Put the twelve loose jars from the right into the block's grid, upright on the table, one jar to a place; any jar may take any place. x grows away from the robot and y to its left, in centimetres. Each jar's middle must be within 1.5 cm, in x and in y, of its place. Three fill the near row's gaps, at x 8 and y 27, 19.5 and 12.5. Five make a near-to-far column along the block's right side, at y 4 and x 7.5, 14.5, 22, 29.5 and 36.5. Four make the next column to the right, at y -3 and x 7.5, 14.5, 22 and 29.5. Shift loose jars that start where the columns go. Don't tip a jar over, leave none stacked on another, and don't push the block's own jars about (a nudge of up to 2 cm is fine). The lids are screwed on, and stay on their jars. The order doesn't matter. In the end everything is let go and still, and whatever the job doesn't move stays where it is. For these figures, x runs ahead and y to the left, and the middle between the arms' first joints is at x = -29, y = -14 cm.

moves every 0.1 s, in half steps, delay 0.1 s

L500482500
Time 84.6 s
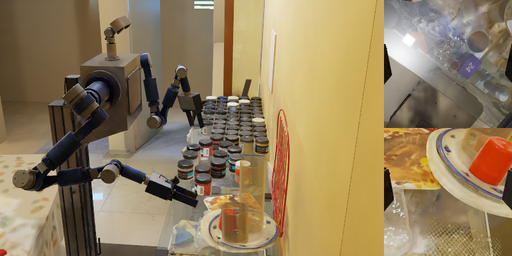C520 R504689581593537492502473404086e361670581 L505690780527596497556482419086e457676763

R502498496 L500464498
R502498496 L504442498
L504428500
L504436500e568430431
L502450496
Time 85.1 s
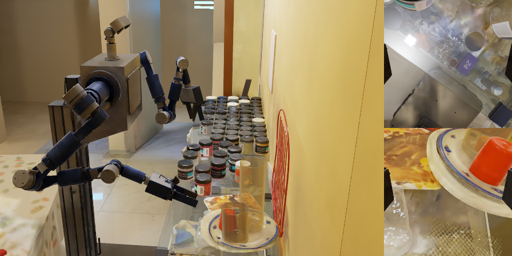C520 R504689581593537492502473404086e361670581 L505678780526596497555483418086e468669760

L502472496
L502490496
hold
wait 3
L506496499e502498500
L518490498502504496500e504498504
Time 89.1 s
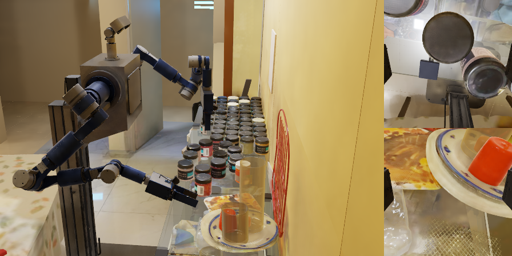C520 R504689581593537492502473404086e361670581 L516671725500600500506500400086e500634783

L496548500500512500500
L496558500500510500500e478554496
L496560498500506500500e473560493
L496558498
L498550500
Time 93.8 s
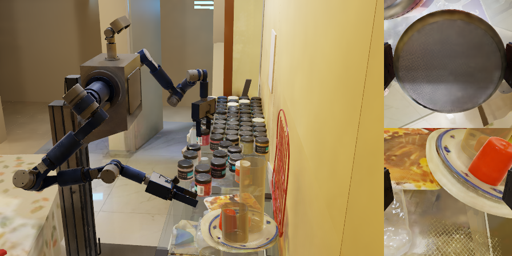C520 R504689581593537492502473404086e361670581 L513694762500600499442499419079e482651815

hold
L500486500
L500472500
L500452498500500500507
L500440498500500500507
L498446478500504500500
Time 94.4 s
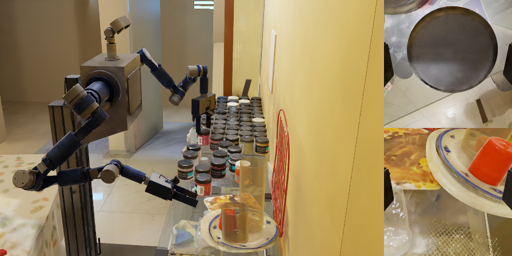C520 R504689581593537492502473404086e361670581 L513687762500600500442500419084e484649813

L494456460500506500500
L485476427500510500500
L478492400500514500500
L472498384500518500500
L472498376500518498500
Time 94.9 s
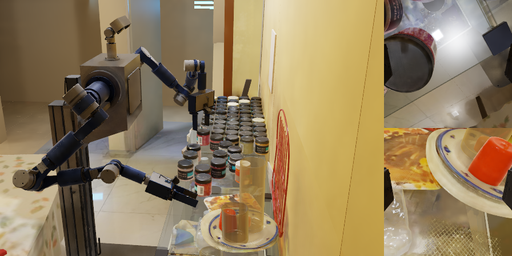C520 R504689581593537492502473404086e361670581 L509680745499600500435499424085e492646798

L471498374500518498500
L472498376500518500500
L476498396498516500500e494504396
L479498414498512500500e485510409
L485500445500508500500
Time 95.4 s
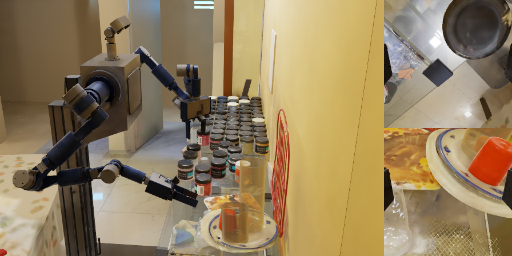C520 R504689581593537492502473404086e361670581 L502679713500600500424500435085e494645771

L493498473
L497498492
L500500498e491510491
Le491510491
hold
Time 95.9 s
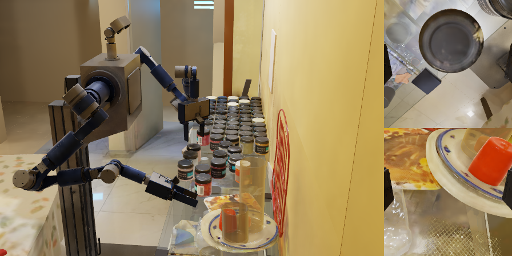C520 R504689581593537492502473404086e361670581 L501679710500600500423500436085e493646765

hold
hold
L498514500
L498528500
L498538500
L498542500e472540497
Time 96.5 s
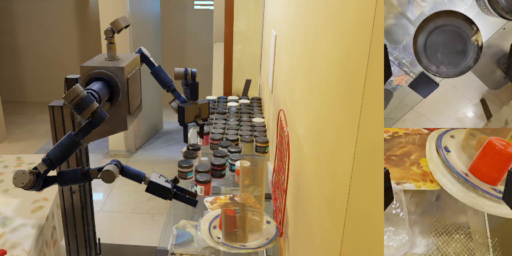C520 R504689581593537492502473404086e361670581 L501684709500600499423500437085e491649765

L498544500e465546493
L496544498
L498536500
L498528498
L500516500500500500464e477524488
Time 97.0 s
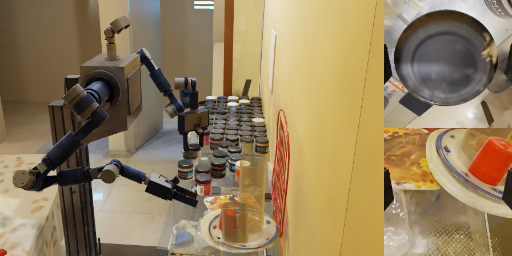C520 R504689581593537492502473404086e361670581 L500693709500600500423500436085e486656766

L500506502500500500464e474524480
L498502500500500500483
L498502500500500500483
L500500500500500500483
hold
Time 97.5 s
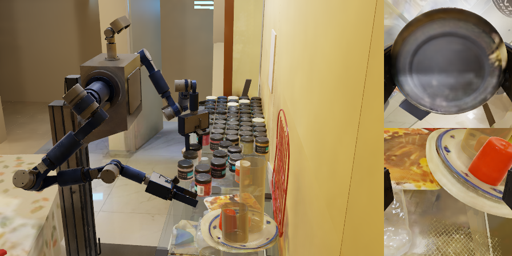C520 R504689581593537492502473404086e361670581 L501694710501600500423500436067e483658764

hold
L500486500
L500470500
L503446506
L505426514e513474473
L516422543e520472494
L523424570
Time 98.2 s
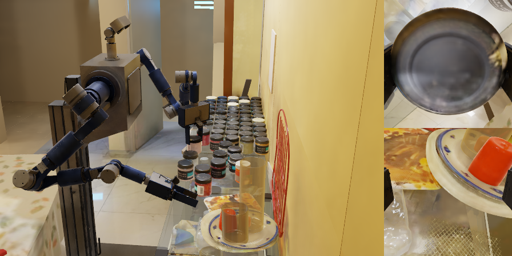C520 R504689581593537492502473404086e361670581 L501680714499600500422499437067e486654764

L534448599
L540468617e534478603
L535486607e530476616
L531494589
L517500555
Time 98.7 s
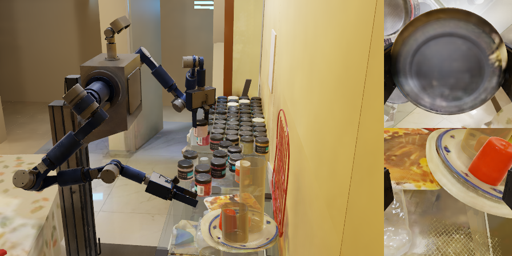C520 R504689581593537492502473404086e361670581 L510673738500600500423500436067e492649779

L509500527e509484545
L503500508e509484531
L502498504
hold
hold
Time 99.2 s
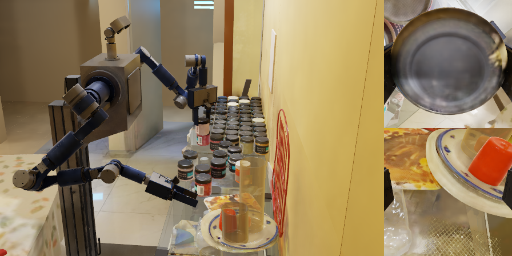C520 R504689581593537492502473404086e361670581 L511673744500600500423500437067e493648788

hold
L500510502
L500520502
L500544500
L500562500e481522536
L498570502e478524538
L498570502
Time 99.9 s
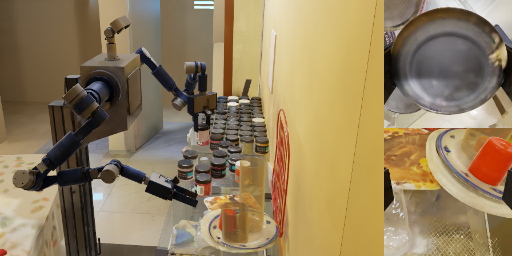C520 R504689581593537492502473404086e361670581 L511684743500600500423500437067e489652792

L498556502
L500542502
L500524500
L500512500
L500506500500500502514
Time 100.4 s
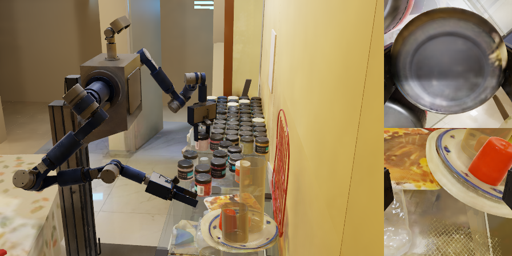C520 R504689581593537492502473404086e361670581 L511694743500600500423500437067e486656796

L500502500500500500511
hold
hold
hold
hold
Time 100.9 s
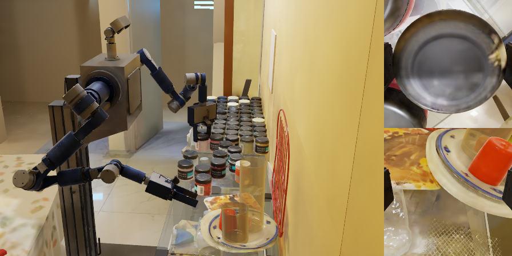C520 R504689581593537492502473404086e361670581 L511694743500600500423500437078e486656796

L500486500
L500472500
L502452500500500500508
L502440498500500500508
L508446477500494500500
L514456458500486500500
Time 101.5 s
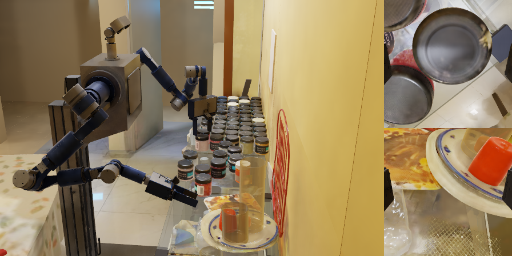C520 R504689581593537492502473404086e361670581 L512684743500600500424500436086e489651792

L527476425498476500500
L536492400498468500500
L541498381500464500500
L542496375500462498500
L544496373500462498500
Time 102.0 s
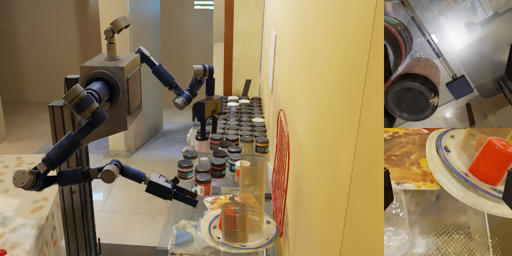C520 R504689581593537492502473404086e361670581 L520680720499600500444499417086e494644772

L544498375500462500500
L536496394500468500500
L528494413500472498500
L517496446500484498500
L509496471500494500500
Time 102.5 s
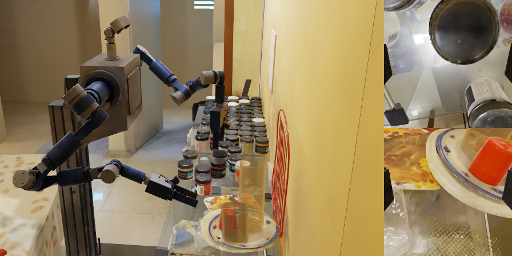C520 R504689581593537492502473404086e361670581 L529680693499600500471500404086e494631749

L505498489
hold
hold
hold
L500512498
L499526494
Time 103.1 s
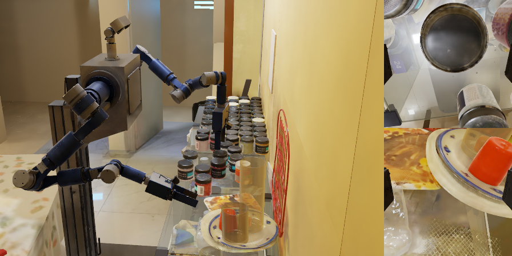C520 R504689581593537492502473404086e361670581 L530680691499600500473500404086e494628746

L501536494
L501542494
L500542496
L498542500
L498534500
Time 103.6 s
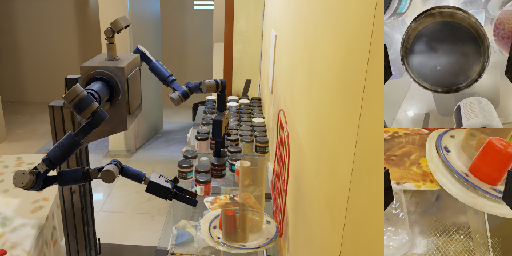C520 R504689581593537492502473404086e361670581 L530689689499600500473500404086e492632746

L500528500
L500516500500500500464
L500506502500500500464
L500502500500500500480
L500502500500500500480
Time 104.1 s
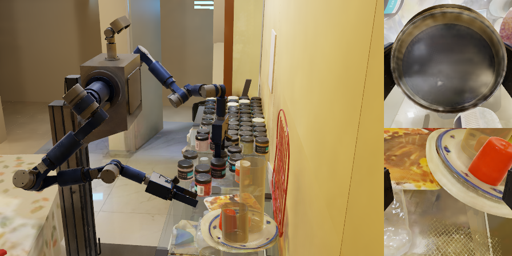C520 R504689581593537492502473404086e361670581 L530694689500600500473500404070e492634746

L500500500500500500480
hold
L495492507500504500490
L489482515500508500490
L470474545500526500490
L453470571500542500490
L434484601500556500490
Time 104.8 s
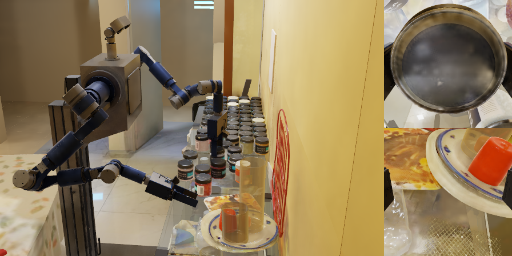C520 R504689581593537492502473404086e361670581 L526690695500600500460500409070e492639753

L423496618500568500490
L430502609500560500490e481562588
L443502590500548500490e477550569
L465502552500528500490
L482502526502514500490
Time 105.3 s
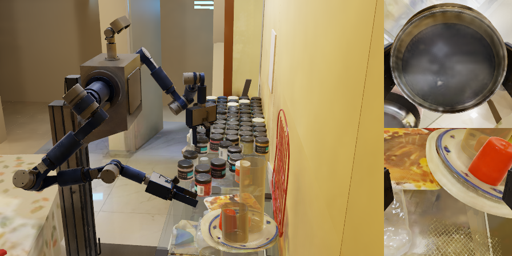C520 R504689581593537492502473404086e361670581 L509689720500600499420499440070e490652774

L495502511
hold
hold
hold
L500508504
L501516508
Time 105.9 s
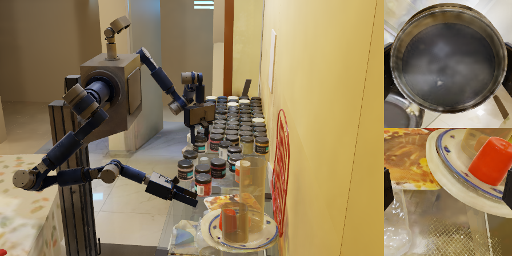C520 R504689581593537492502473404086e361670581 L508689722500600500418500443070e489654777

L501520510
L501522508
L500518504e481522496
L500512500e481522488
L500506500498500500514
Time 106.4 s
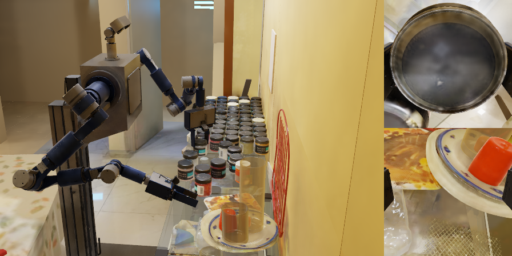C520 R504689581593537492502473404086e361670581 L508694724500600501418500443070e487657778

L500502500500500500512
hold
hold
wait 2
L500486500
L500472500
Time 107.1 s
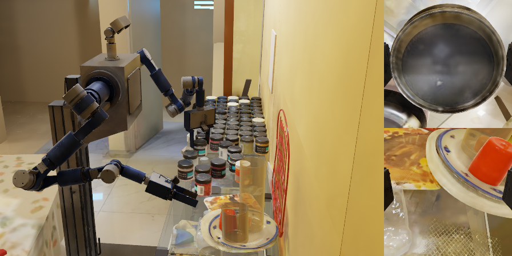C520 R504689581593537492502473404086e361670581 L508694724500600500417500444082e486657777

L497452492498498500504
L494438484
L485446449500490500500
L476456418500484500500
L467476389500480500500
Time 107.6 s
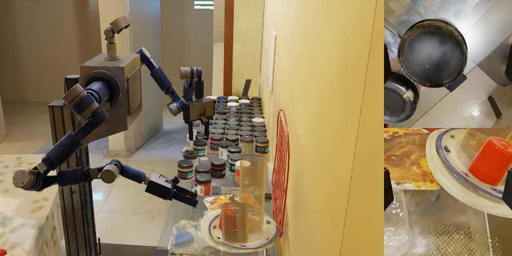C520 R504689581593537492502473404086e361670581 L505681714499600500422499437086e488651764

L461492371500476500500
L462496383500480500500
L468496403500482500500
L480498440500488498500
L489498469e477502468
